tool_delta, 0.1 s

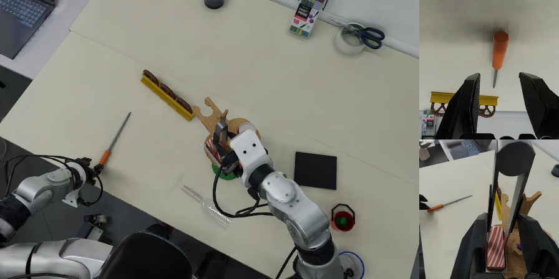R 28 643 215, -56 40 73, 80 0 61, 26. L -310 890 235, 21 82 53, -93 0 38, 34. Camera 940, 0 95 32, 100 0 0

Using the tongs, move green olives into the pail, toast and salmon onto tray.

R501501499500500500514 L500500500500500500499
